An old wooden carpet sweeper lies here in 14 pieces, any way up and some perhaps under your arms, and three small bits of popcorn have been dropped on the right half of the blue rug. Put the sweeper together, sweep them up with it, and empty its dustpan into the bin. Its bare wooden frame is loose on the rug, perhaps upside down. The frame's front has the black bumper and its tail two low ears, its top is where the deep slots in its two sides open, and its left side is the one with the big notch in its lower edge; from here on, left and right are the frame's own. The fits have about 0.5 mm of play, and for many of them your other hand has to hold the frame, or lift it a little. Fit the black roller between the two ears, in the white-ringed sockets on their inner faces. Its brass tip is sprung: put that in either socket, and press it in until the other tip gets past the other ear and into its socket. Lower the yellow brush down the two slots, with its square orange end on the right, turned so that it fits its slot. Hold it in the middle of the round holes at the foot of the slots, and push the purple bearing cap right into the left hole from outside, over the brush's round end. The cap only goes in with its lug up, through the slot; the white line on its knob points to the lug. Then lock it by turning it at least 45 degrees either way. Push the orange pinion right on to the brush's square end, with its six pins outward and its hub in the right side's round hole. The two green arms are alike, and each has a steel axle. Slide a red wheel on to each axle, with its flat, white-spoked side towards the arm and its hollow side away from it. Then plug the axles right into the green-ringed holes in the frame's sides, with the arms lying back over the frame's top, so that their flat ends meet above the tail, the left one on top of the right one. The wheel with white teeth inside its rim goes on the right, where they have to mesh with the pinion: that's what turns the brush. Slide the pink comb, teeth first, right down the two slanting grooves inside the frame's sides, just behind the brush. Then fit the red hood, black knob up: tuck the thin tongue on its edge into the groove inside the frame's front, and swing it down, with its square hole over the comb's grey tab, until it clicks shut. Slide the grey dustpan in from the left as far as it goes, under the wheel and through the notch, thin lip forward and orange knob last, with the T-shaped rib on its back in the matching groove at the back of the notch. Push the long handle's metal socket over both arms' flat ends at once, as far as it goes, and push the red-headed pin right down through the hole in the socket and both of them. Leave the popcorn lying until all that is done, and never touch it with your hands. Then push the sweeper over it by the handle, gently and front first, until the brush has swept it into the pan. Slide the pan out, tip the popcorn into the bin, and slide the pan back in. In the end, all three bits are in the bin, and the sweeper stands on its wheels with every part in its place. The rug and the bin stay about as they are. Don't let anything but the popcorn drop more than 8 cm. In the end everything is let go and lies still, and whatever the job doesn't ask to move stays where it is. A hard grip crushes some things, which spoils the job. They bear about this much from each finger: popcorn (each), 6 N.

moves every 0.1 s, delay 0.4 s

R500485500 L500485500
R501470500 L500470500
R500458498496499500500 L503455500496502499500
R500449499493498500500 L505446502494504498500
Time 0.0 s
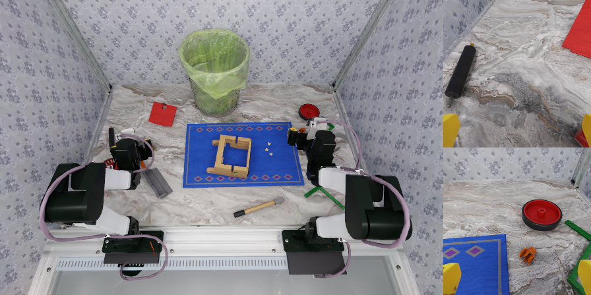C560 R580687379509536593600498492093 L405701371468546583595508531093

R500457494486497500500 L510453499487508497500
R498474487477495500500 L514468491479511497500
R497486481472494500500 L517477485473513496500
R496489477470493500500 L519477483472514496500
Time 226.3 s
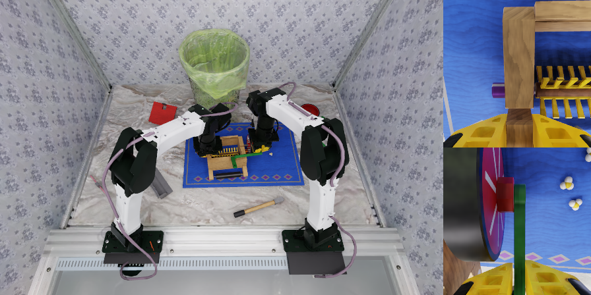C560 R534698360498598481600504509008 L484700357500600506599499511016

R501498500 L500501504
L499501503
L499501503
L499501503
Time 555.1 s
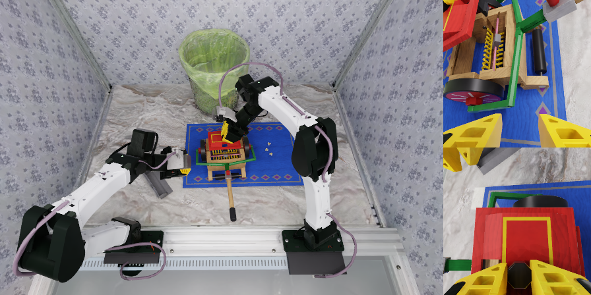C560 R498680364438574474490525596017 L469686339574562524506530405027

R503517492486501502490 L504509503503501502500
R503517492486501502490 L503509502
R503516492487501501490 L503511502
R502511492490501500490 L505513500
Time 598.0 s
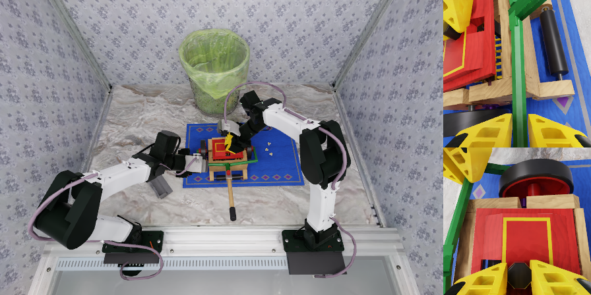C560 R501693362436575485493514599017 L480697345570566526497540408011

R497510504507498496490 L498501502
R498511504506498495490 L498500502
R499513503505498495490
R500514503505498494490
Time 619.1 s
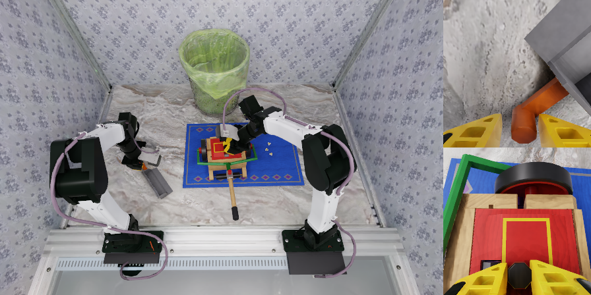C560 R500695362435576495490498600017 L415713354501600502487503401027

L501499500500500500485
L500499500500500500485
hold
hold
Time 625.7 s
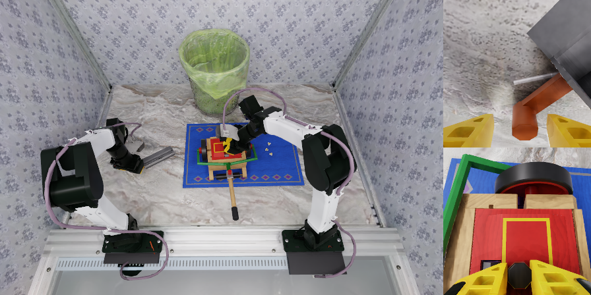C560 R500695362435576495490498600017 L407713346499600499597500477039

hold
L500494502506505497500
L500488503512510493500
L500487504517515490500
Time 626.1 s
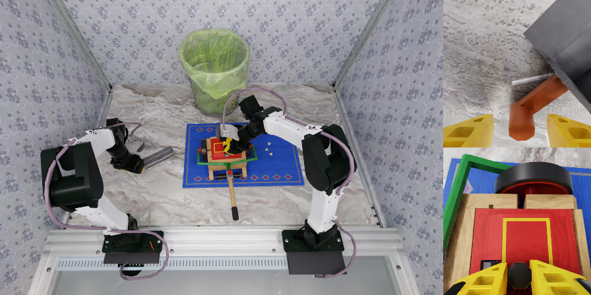C560 R500695362435576495490498600017 L408713346500600499597499477039

L497484509522518490500
L496486514525520490500
L498489515525522490500
L498490514526522489500
L498489515527523490500
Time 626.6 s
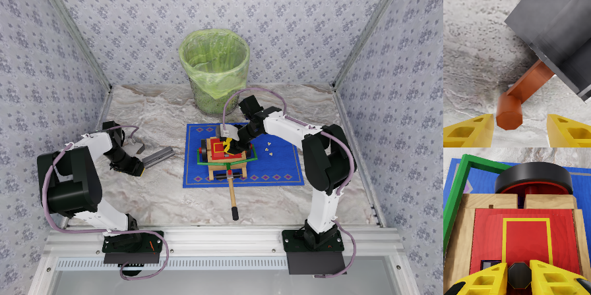C560 R500695362435576495490498600017 L409712344508600503595493471039

L498488515528522490500
L499487516528522491500
L500488515528522491500
L500490513527521491500
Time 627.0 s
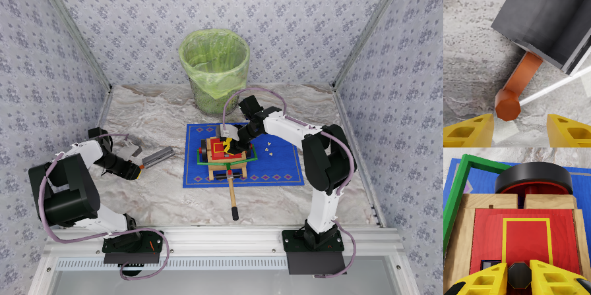C560 R500695362435576495491498600017 L409712343523596516589486456039

L500494511526520491500
L501497508524520491500
L501498507523519491500
L501497507523519491500
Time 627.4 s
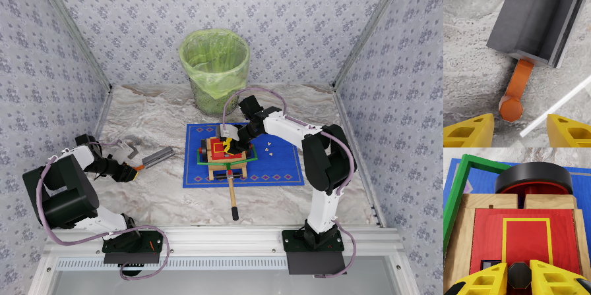C560 R500695362435576495491498600017 L408710345538588529578487439039

L500496507523518491500
L499493507523518491500
L499491507519513493500
L500490505514508496500
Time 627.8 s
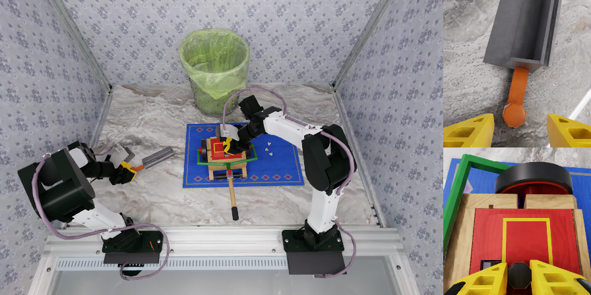C560 R500695362435576495491498600017 L409711345552578536566490426039

L502490503510504497500
L500491503507502498500
L499492502505501498500
L499493502504500498500
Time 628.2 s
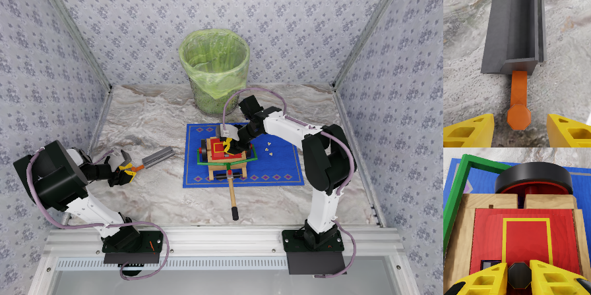C560 R500695362435576495491498600017 L408712346563568539554498416039

L499494502503500498500
L498495502
L498497502
hold
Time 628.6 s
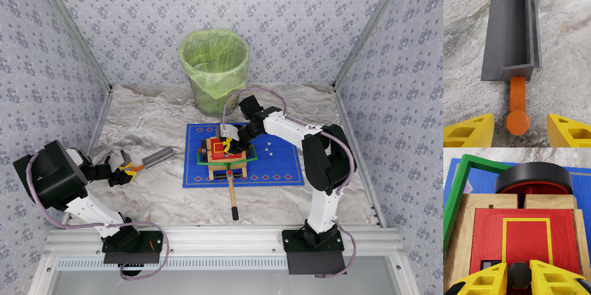C560 R500695362435576495491498600017 L409711347565565540552501414039

hold
hold
hold
L499502500498499500500
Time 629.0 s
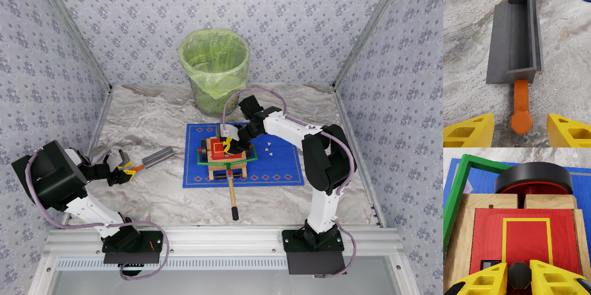C560 R500695362435576495491498600017 L409709347566563542552503414039

L498503500497499499500
L500505501497499499500
L502507501497500499500
L505509501
L505508501
L504508502
L505509503
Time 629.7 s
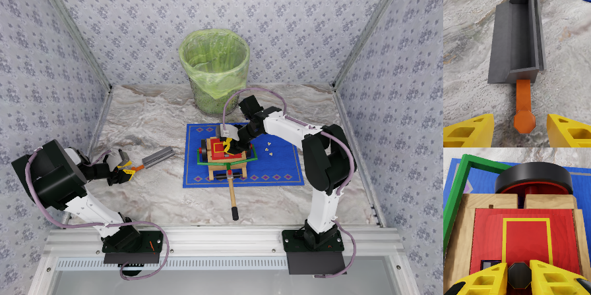C560 R500695362435576495491498600017 L408709348566563541552502414039

L505509503499501501493
L505509502499501501493
L504507501
L503506501
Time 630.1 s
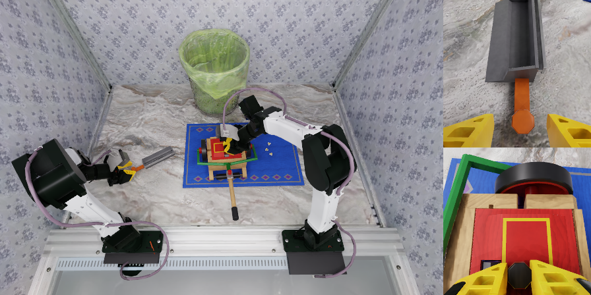C560 R500695362435576495491498600017 L408710348566563541552500415039

L503506501
L503506501
L503506500500500501494
L502505499500500501494
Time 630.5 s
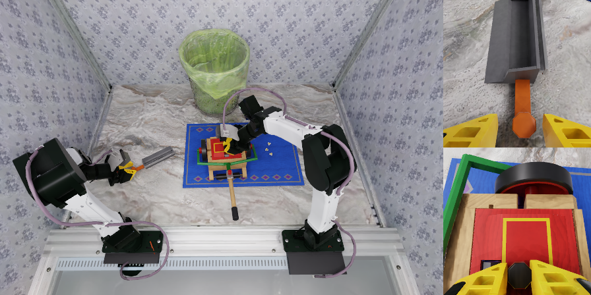C560 R500695362436576495491498600017 L409711348567563540552499415033

L501504498
hold
hold
hold
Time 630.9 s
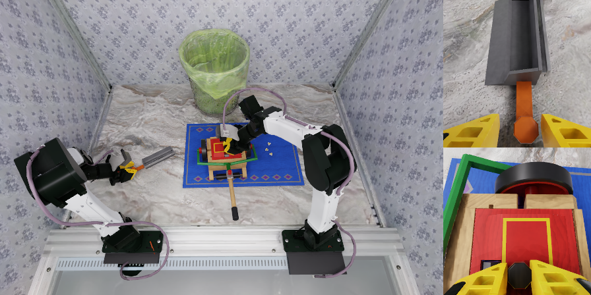C560 R500695362436576495491498600017 L410712348566563540552500415029

L500500499499500500473
L500500499499500500473
L500500499499500500484
L500500499499500500484
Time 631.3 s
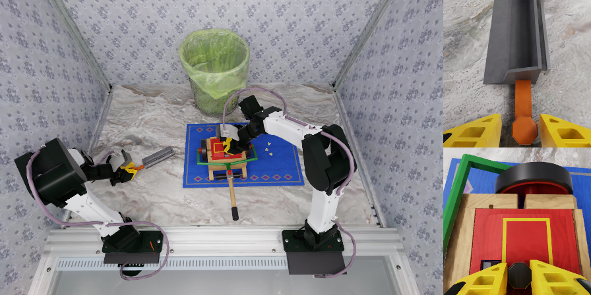C560 R500695362436576495491498600017 L410712348566563541552501415028

L500500499499500500484
hold
hold
hold
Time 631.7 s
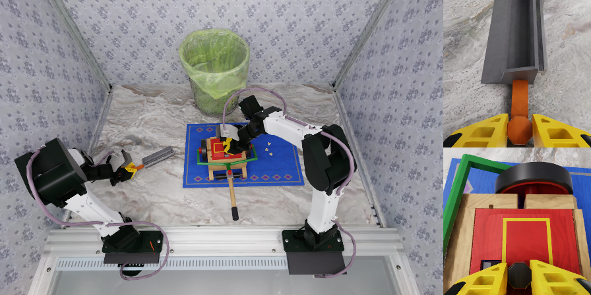C560 R500695362436576495491498600017 L410712348566563541552501415017

hold
L504492499500502500490
L508485500501503500490
L522484494502510500490
L534484489502516500490
L529486490503514500490
L531487487504515499490
L531489486504515499490
L531488487504515499490
L529489490504514499490
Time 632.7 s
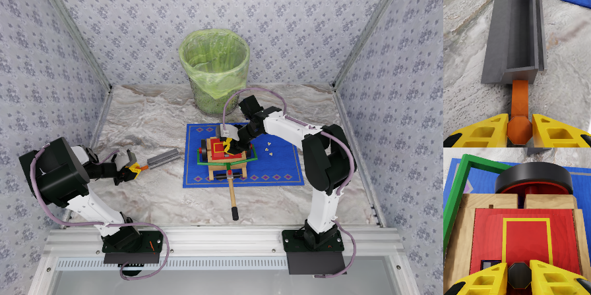C560 R500695362436576495491498600017 L416711347570564533544499410017

L523490493504512499490
L519491495504510499490
L515492499504508499490
L511493502503507499490
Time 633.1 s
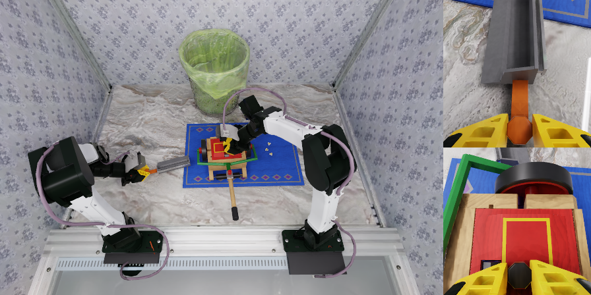C560 R500695362436576495491498600017 L426711344574563522529499404017

L509494505503506499490
L507495508503505499490
L506497509503505499490
L506498509502505499490
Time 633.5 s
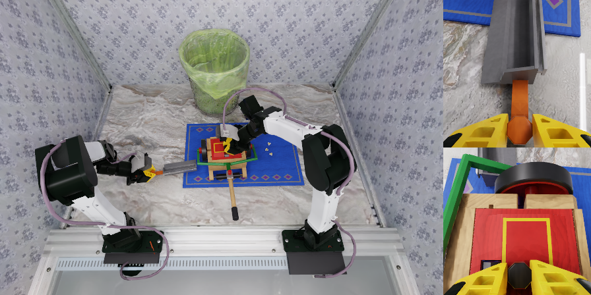C560 R500695362436576495491498600017 L431710342576563515520499402017

L504497508503504499490
L502496507503502499490
L501496505502501498490
L501496504502501498490
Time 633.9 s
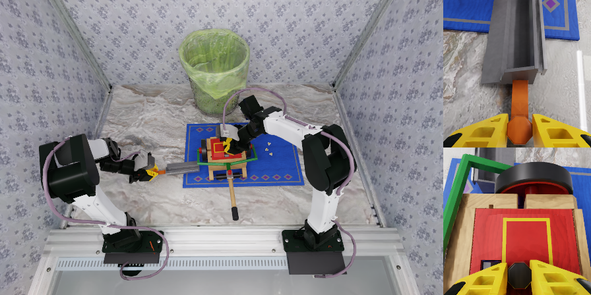C560 R500695362436576495491498600017 L433711344576564511515500401017

L501496504502501498490
L501496504503501499490
L501496504
L501496503
L501496503
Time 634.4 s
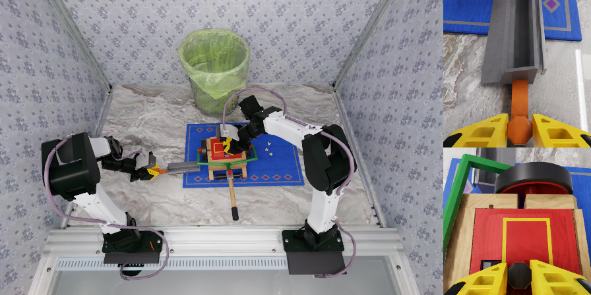C560 R500695362436576495491498600017 L434711344576564510513500401017

L501497501
L501497500
L502497500
L502497500
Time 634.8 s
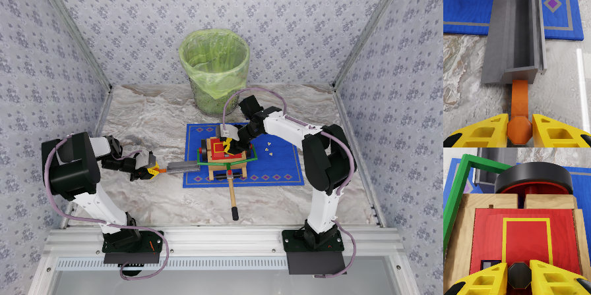C560 R500695362436576495491498600017 L434711345576564510512501401017

L502497500
L501498500
hold
hold
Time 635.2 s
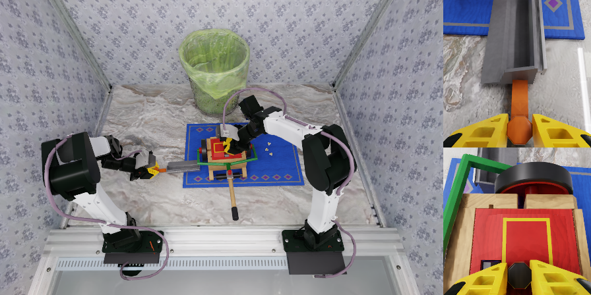C560 R500695362436576495491498600017 L434711346576564510512502401017

hold
hold
hold
L501500500498500500490
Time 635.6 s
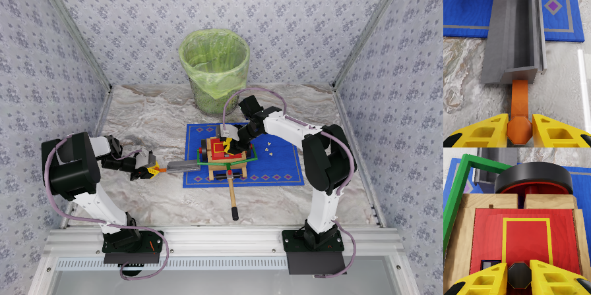C560 R500695362436576495491498600017 L434710346577563511512502401017

L502500500497500501490
L502501500496500501490
L502502500495500501490
L501503500495499502490
L502504499494499502490
L504505499494499502490
L506505500495499502490
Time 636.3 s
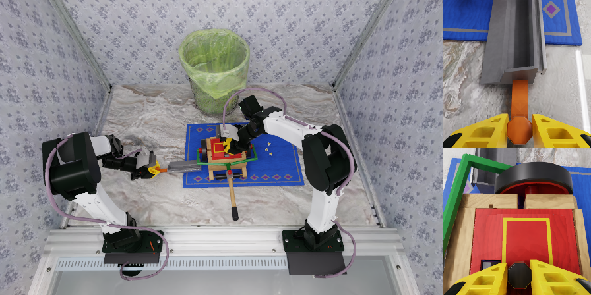C560 R500695362436576495491498600017 L435710345577563509511501401017

L507505501497499502490
L507505502498499502490
L506505502
L503505503
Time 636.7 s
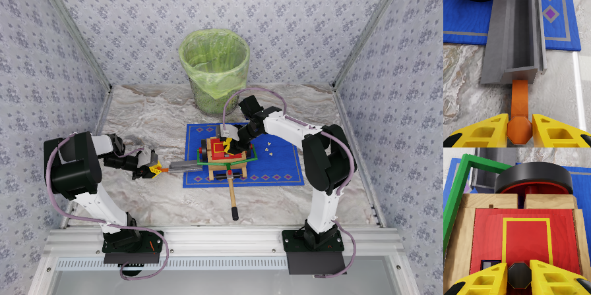C560 R500695362436576495491498600017 L437709345578563507511498401017

L502504504501498503490
L502504504502499503490
L503504504502499502490
L502504504503499502490
